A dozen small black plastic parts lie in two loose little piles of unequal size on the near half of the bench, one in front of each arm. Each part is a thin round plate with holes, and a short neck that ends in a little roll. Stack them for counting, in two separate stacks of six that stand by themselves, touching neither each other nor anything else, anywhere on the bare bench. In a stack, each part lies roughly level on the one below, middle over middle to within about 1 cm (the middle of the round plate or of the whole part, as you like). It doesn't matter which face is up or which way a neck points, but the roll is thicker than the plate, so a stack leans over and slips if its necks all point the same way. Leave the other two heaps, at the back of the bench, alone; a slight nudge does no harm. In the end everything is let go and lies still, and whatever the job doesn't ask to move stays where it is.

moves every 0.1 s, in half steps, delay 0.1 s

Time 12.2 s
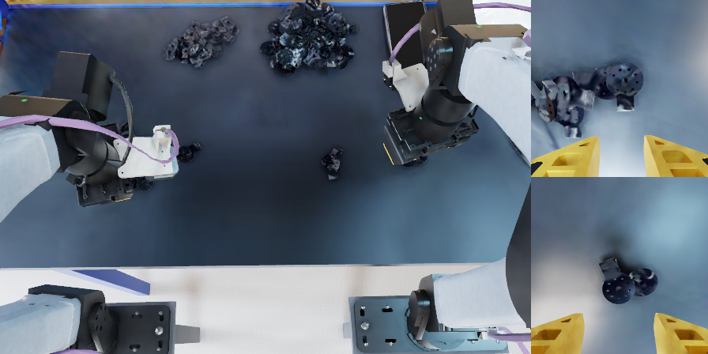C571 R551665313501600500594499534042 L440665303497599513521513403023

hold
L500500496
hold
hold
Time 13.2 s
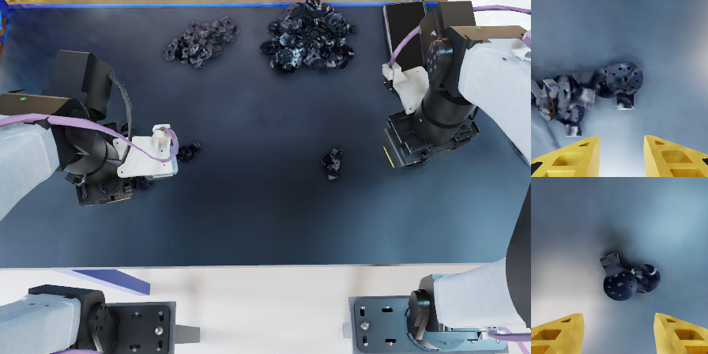C571 R551666311501600497594500534042 L440666303497599513521513403023

R499540516504496502500 L500556498
R499528524506496502500 L500540502
R499522524504496502500 L500526504
R497518520 L500520502
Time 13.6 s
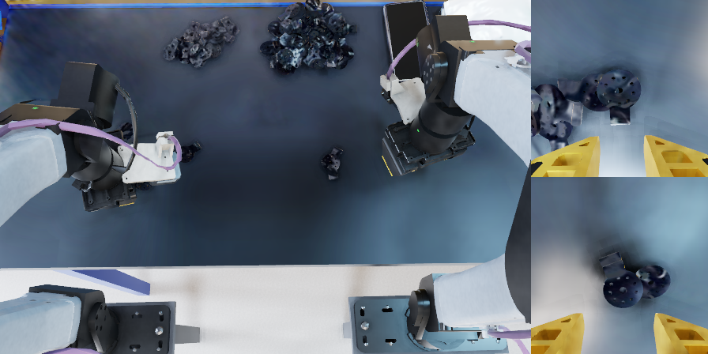C571 R551669311501600498594500534042 L440670303497599513522513403023

R497516518 L500520496
R497514518 L500522494
R497514516 L500522492
R497510516 L500518492
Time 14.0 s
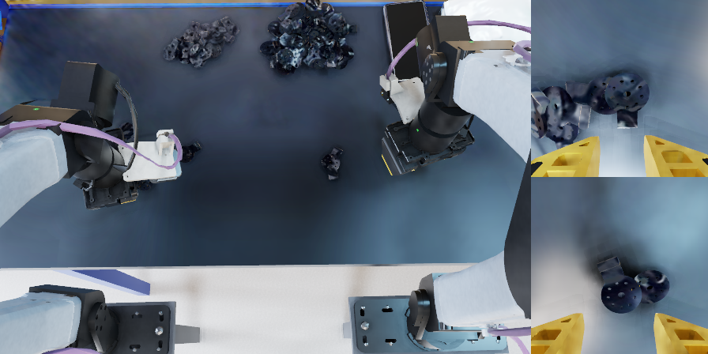C571 R551670311501600498594500535042 L440671303497599513523514404023

R497504512 L502510496
R496508508
R498512506
R498516502 L502510498
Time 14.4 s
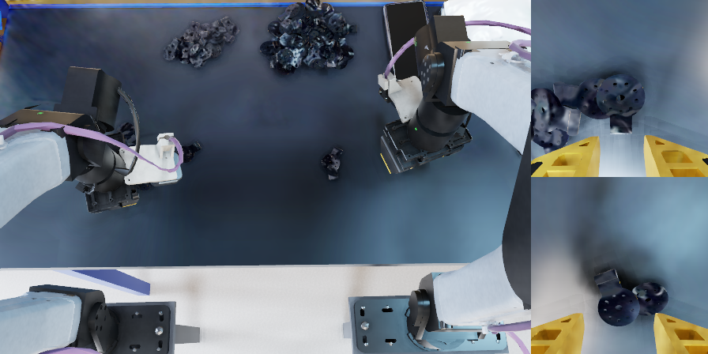C571 R551672313500600499594500535042 L440673303497599513524513404023

R498518498 L502520498
R498518494 L500522498
R498520492 L500518502
R498514492498500500482 L502508504502502500488
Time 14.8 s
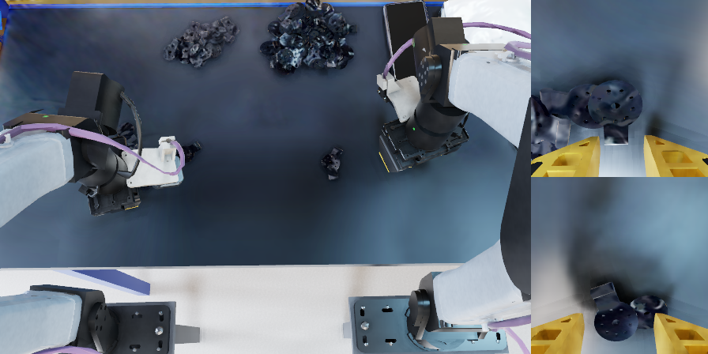C571 R551674314500600500593500536042 L440675302497599512525512404023

R498508492498500500482 L502506502500502500488
R498504492498500500487 L502506504502502500491
R498504490498500500494 L500506506502502500495
R498504490498500500494 L500506506
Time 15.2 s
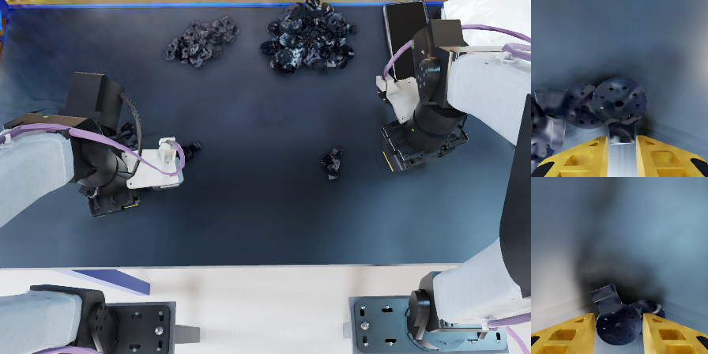C571 R551675314500600500593500536027 L440675302497599511525511404013

R498504490498500500494 L500506506
R498504490496500500504 L502506506502502500505
R498472490 L502474506
R496442490 L504444508502500500500
R467420487498498500500 L521424515500476496500
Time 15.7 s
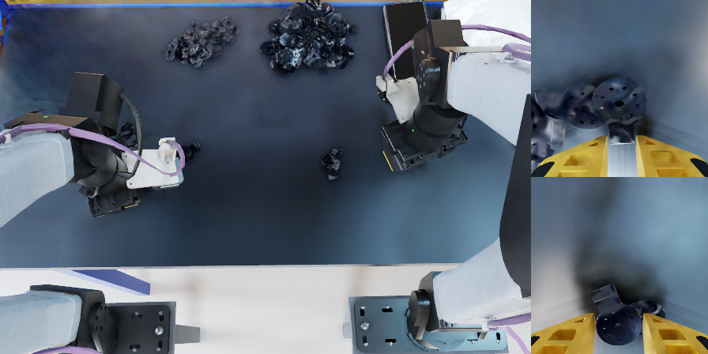C571 R551675314500600499593500536027 L440675302497599511525511404013

R440402491500496500500 L539410522498454492500
R406420492502492500500 L559434517492430490500
R391448485500496500500 L566464507481414489500
R393470477498500500500 L564490499475406489500
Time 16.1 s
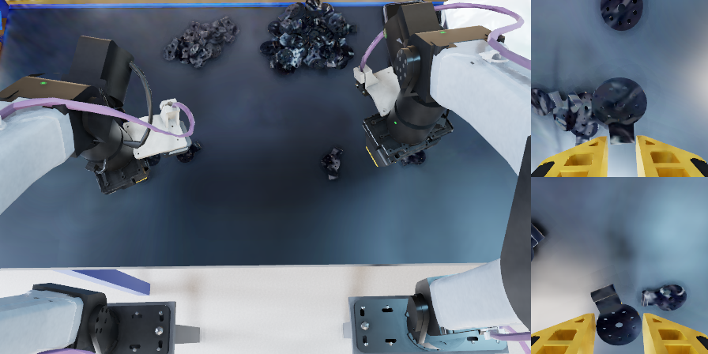C571 R538665312500600500589500545027 L448664309498599512548511413013

R399474483498504500500 L562494501476404491500
R424482494500508500500 L550496502484420491500
R444494503500510500500 L542500500488438493500
R472498503500510498500 L526500493492460494500
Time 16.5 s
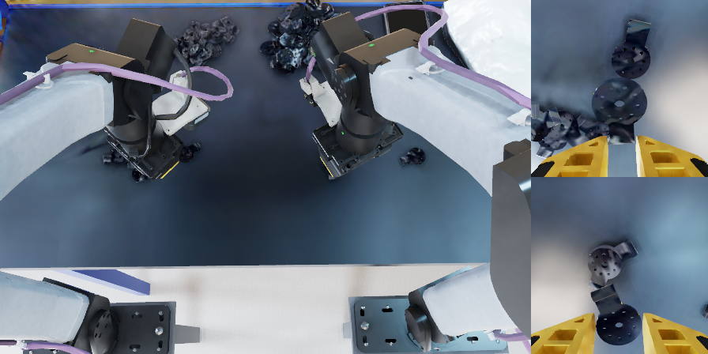C571 R525664309500600499588500548027 L455666310497600504576504436013

R484494509502510500500 L520494495494478494500
R491486512504508502500 L516488497496490494500
R491486514504506502500 L514486499496496494500
R491486514504506502500 L514486499496498494500
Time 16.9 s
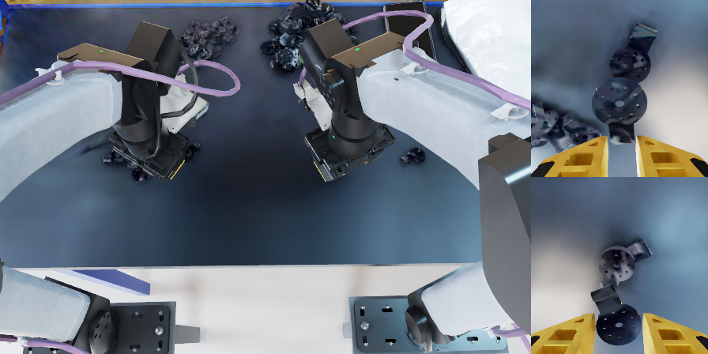C571 R524666308501600498589500546027 L456667310497600502584503447013

R491486514504506502500 L512486499498500494500
R493486514 L510490498
R494490508 L506496494
R498496502 L504496494
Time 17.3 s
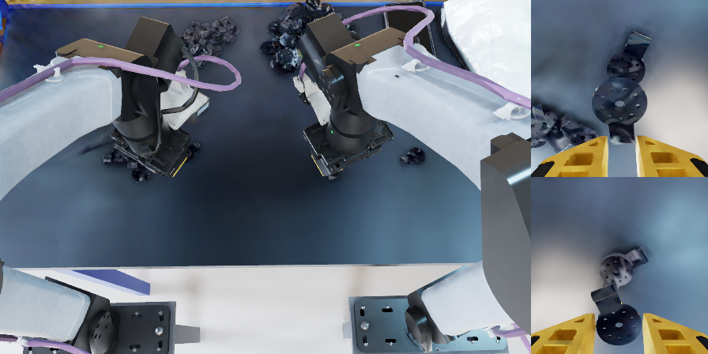C571 R523664310500600500590500544027 L457666310499600501585501447013

L502496498
hold
hold
R502500496
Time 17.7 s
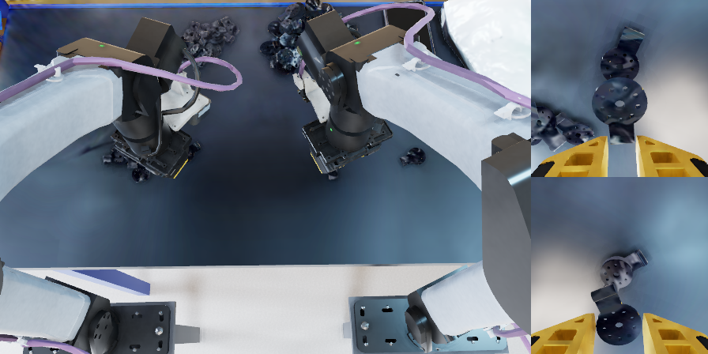C571 R523664310500600500590500544027 L457665309500600500585500447013

R502500496
R502500496
hold
hold
hold
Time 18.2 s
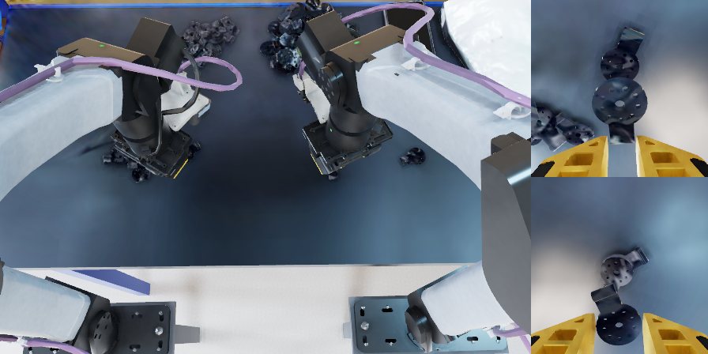C571 R523664310500600499590500544027 L457665309500600500585500447013

hold
R494528508 L504526508
R487556515 L511552512
R487562517 L511562512
R489554517506500502500 L506568506
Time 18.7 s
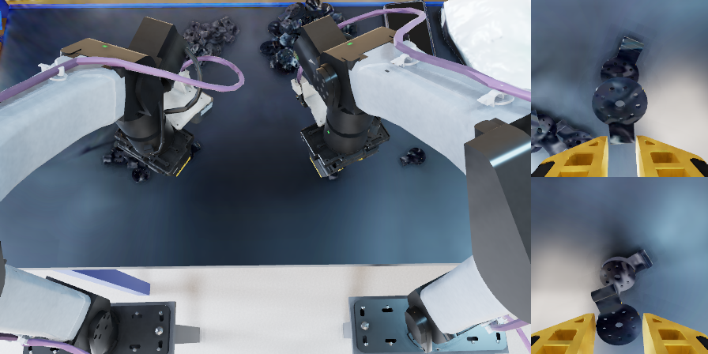C571 R522669310502600496589500545027 L459668311500600501584500446013

R493534512508500504500 L500550500
R496522508508500502500 L498532502
R498516506506502502500 L498524498
R502514502 L496524494
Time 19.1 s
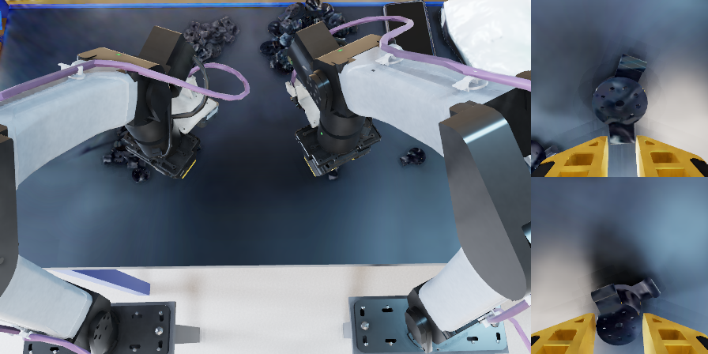C571 R521672312501600498589500545027 L459672312500600501584500446013

R504514500 L496522492
R504514498 L496522490
R504512500 L496520492
R502506502 L498514496
